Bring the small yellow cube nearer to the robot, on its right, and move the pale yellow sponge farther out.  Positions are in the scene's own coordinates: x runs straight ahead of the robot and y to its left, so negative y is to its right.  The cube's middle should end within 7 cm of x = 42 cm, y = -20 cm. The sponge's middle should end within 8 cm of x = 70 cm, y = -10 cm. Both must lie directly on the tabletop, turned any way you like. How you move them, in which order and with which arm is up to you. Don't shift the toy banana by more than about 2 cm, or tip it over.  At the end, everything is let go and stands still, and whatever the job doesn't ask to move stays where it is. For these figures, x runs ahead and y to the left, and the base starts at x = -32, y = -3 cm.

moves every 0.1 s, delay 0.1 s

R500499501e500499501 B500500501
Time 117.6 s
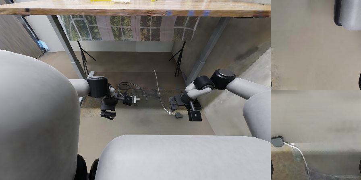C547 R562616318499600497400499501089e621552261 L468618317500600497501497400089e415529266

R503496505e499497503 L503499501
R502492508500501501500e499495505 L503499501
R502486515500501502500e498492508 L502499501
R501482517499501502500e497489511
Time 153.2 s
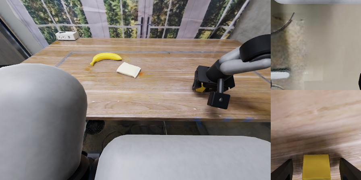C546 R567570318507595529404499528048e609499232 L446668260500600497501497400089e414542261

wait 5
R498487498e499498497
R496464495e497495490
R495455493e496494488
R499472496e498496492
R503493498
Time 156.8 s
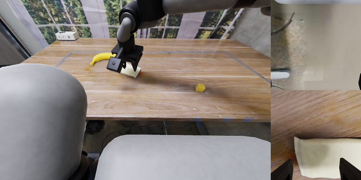C546 R491561338506598517408499540048e570494290 L446668260500600497501497400089e414542261

R479502492e484501506
R491500497e493500502
R498499501
R499498502
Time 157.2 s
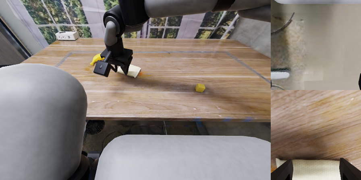C546 R485562336506599516408500539048e564494292 L446668260500600497501497400089e414542261

R499499501
hold
hold
hold
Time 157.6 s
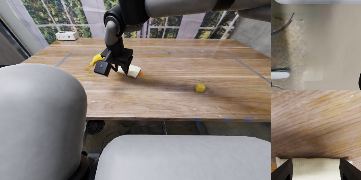C546 R486562336506599516408500540048e564494292 L446668260500600497501497400089e414542261

hold
hold
R501504500
R501510500500501500500
R501513500
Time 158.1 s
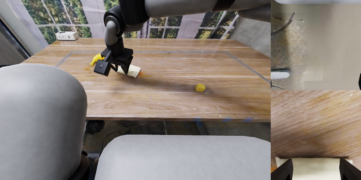C546 R486563336507599515409500542048e565495292 L446668260500600497501497400089e414542261

R502516499500501500500
R500514501
R500513504
R501509508
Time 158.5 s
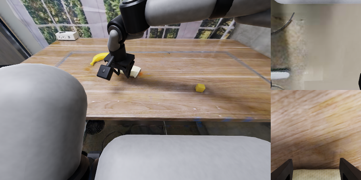C546 R487569336507599514410501543048e565496293 L446668260500600497501497400089e414542261

R502506509
R502502512501504501500e495498499
R501501513501509501500e492496499
R501500512501512500500
